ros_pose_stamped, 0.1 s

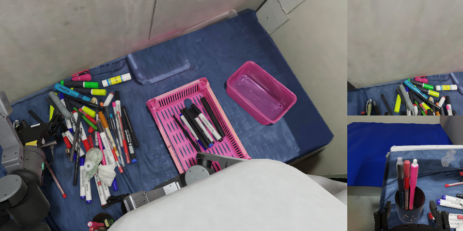R 188 159 77, 5 92 -38, 100 -6 -1, 70. L 460 205 213, 78 -15 -61, -16 -99 3, 70. Camera 102 29 906, 31 -15 -94, -44 -90 0
right_pose: {position: {x: 0.1884, y: 0.1593, z: 0.0771}, orientation: {x: -0.605, y: -0.568, z: -0.404, w: 0.385}}
right_gripper: {position: 0.0699}
left_pose: {position: {x: 0.4603, y: 0.2055, z: 0.2126}, orientation: {x: 0.895, y: -0.068, z: 0.439, w: 0.048}}
left_gripper: {position: 0.0704}

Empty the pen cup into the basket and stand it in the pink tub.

right_pose: {position: {x: 0.1901, y: 0.1795, z: 0.0659}, orientation: {x: -0.604, y: -0.569, z: -0.405, w: 0.385}}
right_gripper: {position: 0.0702}
